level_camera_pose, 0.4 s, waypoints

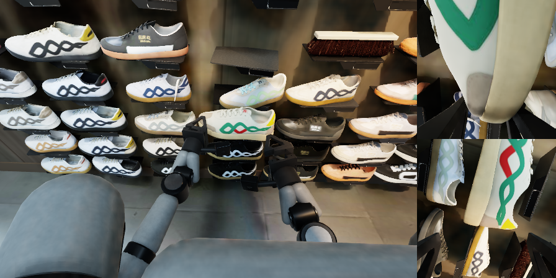R 178 444 375, -12 11 99, -28 -96 7, 88. L -18 456 497, 27 -4 96, 6 100 3, 36. Base. Camera 622, 0 73 68, 100 0 0
R545611344488511599472404507088 L495614374527496596506600503036 B500500500

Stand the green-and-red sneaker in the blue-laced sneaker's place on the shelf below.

R545611344488511599473404507089 L496615374527495596506600504023
